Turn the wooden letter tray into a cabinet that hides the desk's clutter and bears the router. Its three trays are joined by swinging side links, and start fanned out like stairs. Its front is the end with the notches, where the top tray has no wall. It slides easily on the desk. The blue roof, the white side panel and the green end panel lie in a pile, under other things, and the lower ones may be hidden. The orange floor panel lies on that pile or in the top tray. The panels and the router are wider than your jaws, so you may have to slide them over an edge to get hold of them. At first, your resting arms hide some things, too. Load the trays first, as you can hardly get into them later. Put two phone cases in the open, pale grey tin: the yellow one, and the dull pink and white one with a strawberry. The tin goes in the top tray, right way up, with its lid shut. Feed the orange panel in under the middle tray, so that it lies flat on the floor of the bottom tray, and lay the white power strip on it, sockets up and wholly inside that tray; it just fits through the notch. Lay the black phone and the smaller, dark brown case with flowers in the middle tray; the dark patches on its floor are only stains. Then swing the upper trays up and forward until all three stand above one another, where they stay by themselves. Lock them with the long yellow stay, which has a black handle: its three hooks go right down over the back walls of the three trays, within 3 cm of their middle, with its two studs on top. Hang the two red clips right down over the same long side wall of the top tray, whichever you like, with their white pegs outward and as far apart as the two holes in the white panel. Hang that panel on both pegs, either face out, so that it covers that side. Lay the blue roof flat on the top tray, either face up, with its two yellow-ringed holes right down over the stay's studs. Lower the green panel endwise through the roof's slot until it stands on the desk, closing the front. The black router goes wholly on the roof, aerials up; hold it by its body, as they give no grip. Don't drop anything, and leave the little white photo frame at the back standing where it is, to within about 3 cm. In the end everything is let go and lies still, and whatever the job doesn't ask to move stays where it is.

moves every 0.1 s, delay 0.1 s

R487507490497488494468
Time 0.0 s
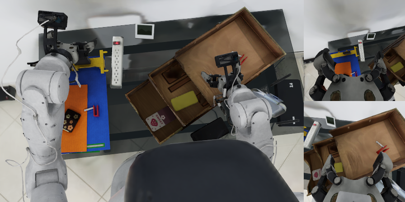C578 R562712327480560577597502524120e591705206 L440677340507560580600500492120e421688228

R474513481495475489469
R469515476494470486479
R471516476494471486495
R470516477494470486500
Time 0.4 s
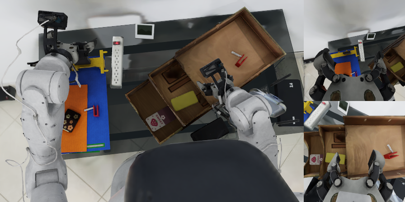C578 R551717319466570563583491555090e598702209 L440677340507560580600500492120e421688228

R470516477494470485500
R470515477495470485500
R469515477495470486500e520485536
R469515477494470486500e518483542
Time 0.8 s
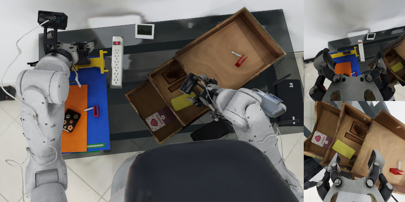C578 R539724308458582540549483586089e605699218 L440677340507560580600500492120e421688228

R471516478494469485500
R470515479495469486500
R469514479495470486500e491487546
R468514478494470486500e495475557
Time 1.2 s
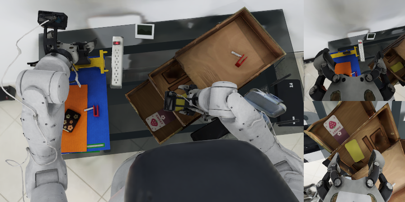C578 R527731297464592515504486599089e606694235 L440677340507560580600500492120e421688228

R471515479495469485500
R474515482496470485500
R473514481496471486500e472465555
R482518489498481490500
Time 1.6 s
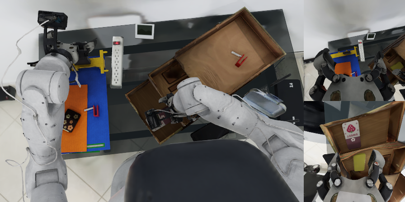C578 R515738286481598494460498592089e600684255 L440677340507560580600500492120e421688228

R490523497500491495500
R497516498499497498500
R498506497e499494506
Re501492506
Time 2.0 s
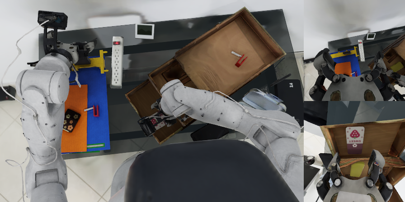C578 R511745284488599491448502586089e594681262 L440677340507560580600500492120e421688228

R501500502
R502500501
hold
hold
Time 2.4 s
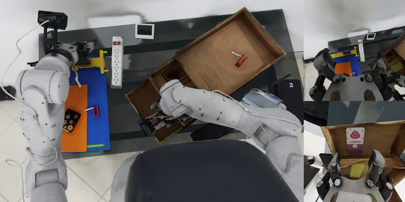C578 R511745284489599491448502585089e594679263 L440677340507560580600500492120e421688228

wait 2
R499515500
R498529500
R498537496
R497536495e494501502
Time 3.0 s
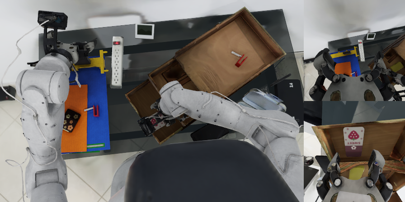C578 R510751285488599492448501586089e593681262 L440677340507560580600500492120e421688228

R497529495e495494507
R501523500
R500512501
R499504499
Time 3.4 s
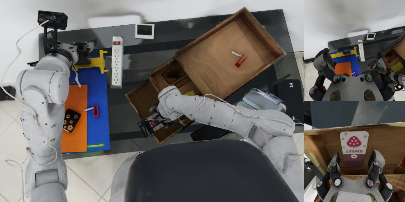C578 R510762284489599491448502586089e591681263 L440677340507560580600500492120e421688228

R499501499
hold
R499502499
R499503499
R499504499
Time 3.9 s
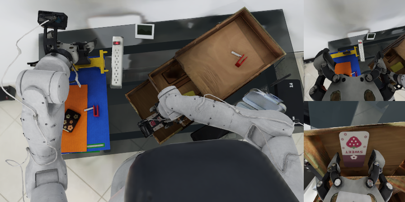C578 R509763284489599491448502586089e591681263 L440677340507560580600500492120e421688228

R500504499e500491508
R500504498e500488510
R502505500
R500500500500500500500
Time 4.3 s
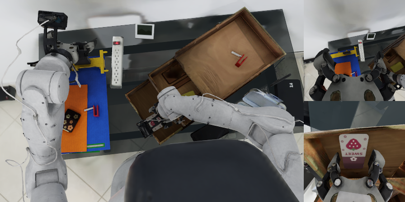C578 R508763283488599491448502585090e590679265 L440677340507560580600500492120e421688228

hold
R500500500
R501500500
R501498499500500500460
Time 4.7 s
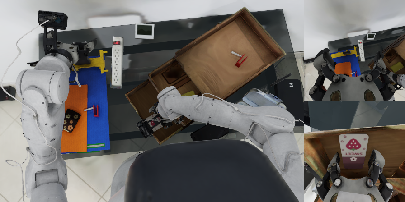C578 R508763283488599491448502586090e590679265 L440677340507560580600500492120e421688228

R500496500500500500460
R500498501500500500460
R501499501500500500460e500495504
R501500501500500500460e500495504
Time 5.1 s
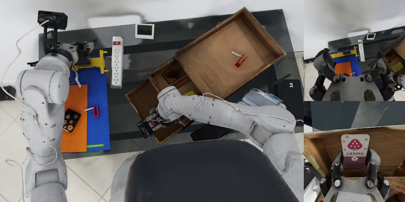C578 R508762283487599490448502585069e591678265 L440677340507560580600500492120e421688228

R501500502501500499460
hold
hold
hold
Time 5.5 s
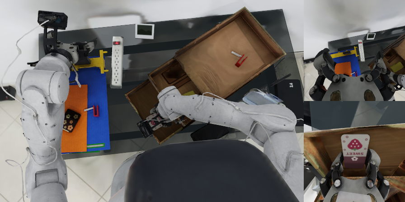C578 R509762283488599491448502586069e591677266 L440677340507560580600500492120e421688228

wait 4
R500496504
R499492507
R496491512
R494491514e493487511
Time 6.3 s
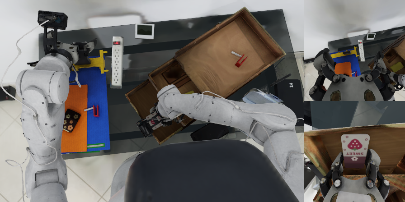C578 R508761285488599490448502585068e590676267 L440677340507560580600500492120e421688228

R492492515e490485513
R491494516
R489495512
R488495507
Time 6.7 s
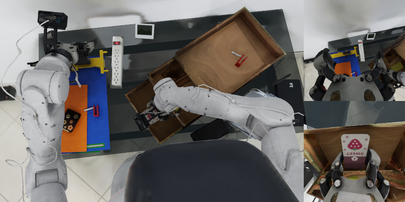C578 R505758290488599491448502586068e586672271 L440677340507560580600500492120e421688228

R486495500
R485494495e489491507
R486488493e493487509
R491481495
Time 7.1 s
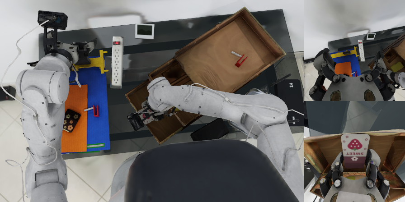C578 R499755289488599490449502586068e582670273 L440677340507560580600500492120e421688228

R493474496
R495470496
R501456499500504501490
R508446501500509501490
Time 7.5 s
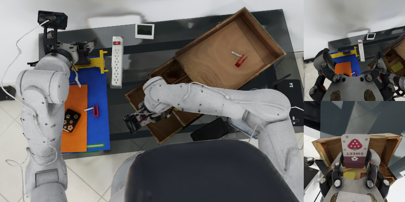C578 R498745286489599490449503586068e582665275 L440677340507560580600500492120e421688228

R518440502501513501490
R527440501502515501490e536460503
R540448501502516501490e546458496
R551456501502516500490
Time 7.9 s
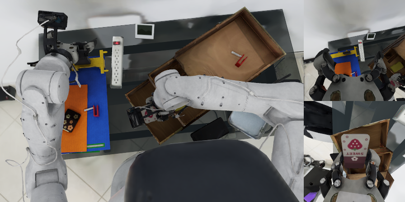C578 R508720286485599493470502595068e597652275 L440677340507560580600500492120e421688228

R561468498501516499490
R563473497501515500490
R566482497500514501490e558479457
R567488497501514501490e555481450
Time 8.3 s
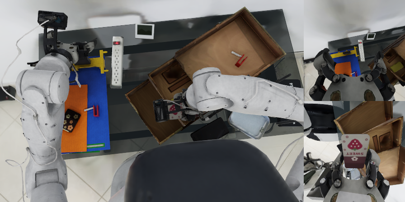C578 R530711285485599496489502599068e616644266 L440677340507560580600500492120e421688228

R569495497501514500490
R568499495500513500490
R568504495500513500490
R568508495500513500490
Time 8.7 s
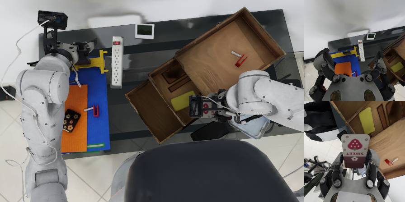C578 R560709285485599500509502600068e636639241 L440677340507560580600500492120e421688228

R567514494500514500490
R566520493499515500490
R564529493499517500490
R563535494499518500490
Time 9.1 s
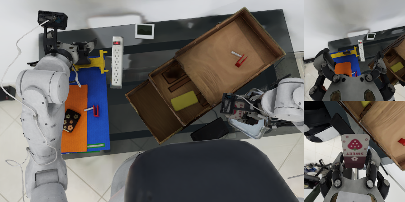C578 R583715284484599503526501597068e643639222 L440677340507560580600500492120e421688228

R553545492498518500490
R544551493498518499490
R531559493498516499490
R524563493499515500490
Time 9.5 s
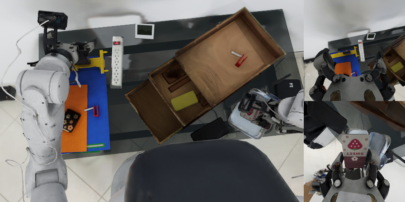C578 R602732284486599507549501587068e644638213 L440677340507560580600500492120e421688228

R513556493498509500490
R508546493498504499490
R502525497
R502510496
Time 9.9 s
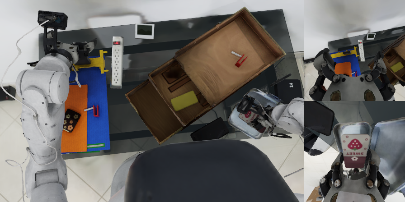C578 R607753283487599508559501581068e644640220 L440677340507560580600500492120e421688228

hold
hold
hold
R497511499499496500490
R493522498499492500490
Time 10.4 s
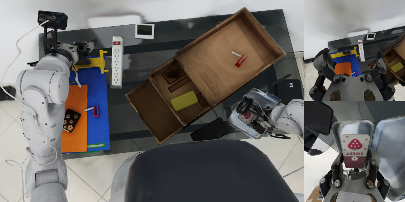C578 R607754283487599508558501581068e643641221 L440677340507560580600500492120e421688228

R495524497499494500490
R499521497
R501516498
R500513498
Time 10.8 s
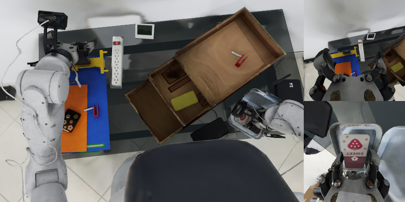C578 R606763282486599506553502585068e642643227 L440677340507560580600500492120e421688228

R501507499
R501503499
hold
hold
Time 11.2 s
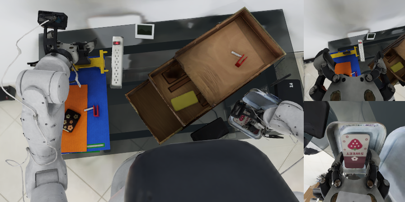C578 R606764282486599506553502585068e642644228 L440677340507560580600500492120e421688228

R500500500500500500514
R500499500500500500509
R500499500500500500507
hold
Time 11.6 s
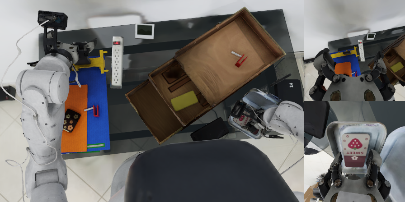C578 R606764282486599506553502585076e642644228 L440677340507560580600500492120e421688228

hold
hold
R500481500
R500462500
R496450506502497501500
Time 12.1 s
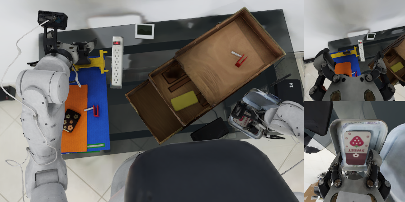C578 R606760281487599504552503585077e642643226 L440677340507560580600500492120e421688228

R492447507502493501500
R484444510502489501500
R477442513502485500500
R465446517502483500500
